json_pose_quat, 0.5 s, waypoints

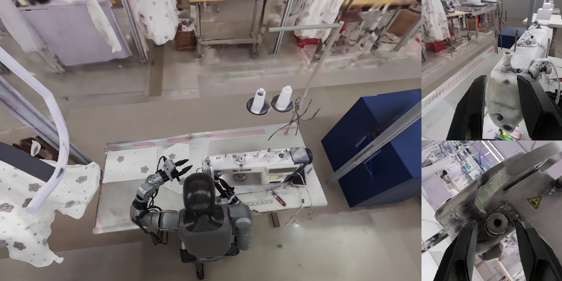R 203 -71 122, 70 57 42, 2 -61 79, 35. L 242 62 262, 45 -89 -4, -89 -45 0, 29. Camera -191 -16 1169, 52 -3 -85, -7 -100 -1
{"right": {"position": [0.203, -0.071, 0.122], "rotation": [0.162, 0.345, 0.412, 0.827], "gripper": 0.035}, "left": {"position": [0.242, 0.062, 0.262], "rotation": [0.361, 0.614, -0.378, 0.592], "gripper": 0.029}}

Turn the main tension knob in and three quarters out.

{"right": {"position": [0.201, -0.067, 0.124], "rotation": [0.156, 0.343, 0.408, 0.831]}, "left": {"gripper": 0.030}}
